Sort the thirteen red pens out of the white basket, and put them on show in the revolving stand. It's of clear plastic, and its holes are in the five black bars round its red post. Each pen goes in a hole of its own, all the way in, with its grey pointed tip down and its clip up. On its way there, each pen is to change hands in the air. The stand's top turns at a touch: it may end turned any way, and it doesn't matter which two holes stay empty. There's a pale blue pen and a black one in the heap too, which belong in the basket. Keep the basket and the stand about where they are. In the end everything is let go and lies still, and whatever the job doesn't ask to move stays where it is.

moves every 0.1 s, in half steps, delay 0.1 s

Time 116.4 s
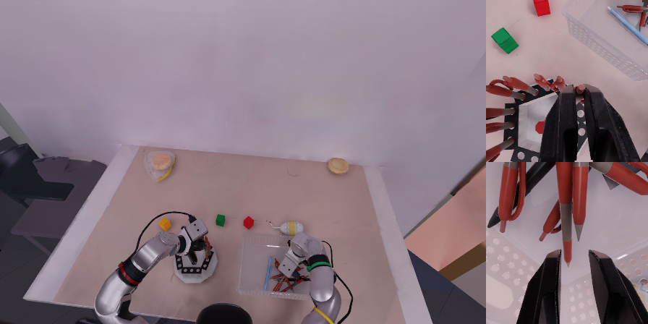C546 R553743353508599510425500566022e554684307 L473705351556574536556499417007e424676302

R510526499 L504504498
R510522497 L504504498
R510518497 L504504498
R510518495 L502504500
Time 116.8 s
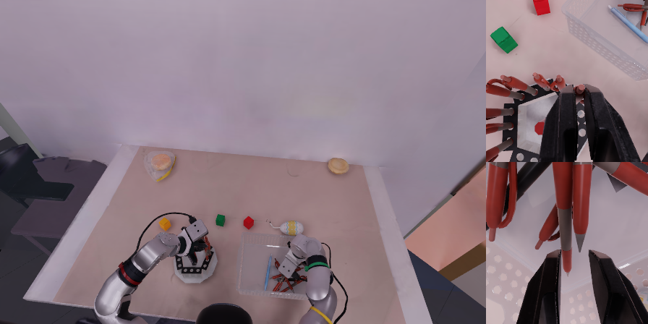C546 R554746354508599510425499566022e553686308 L473706351556574536556499417007e423677302

R510520495 L502506500
R510522495496498496500 L500508500
R510516495496498496500 L500506500
R512508495
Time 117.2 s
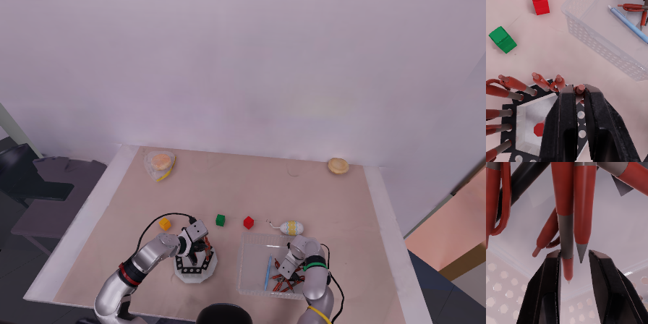C546 R554749354508599510424499565022e551688309 L473707351557574536556498417007e423677301

R512506493
R508506494496500494500
R508506494496500494500
R508506494
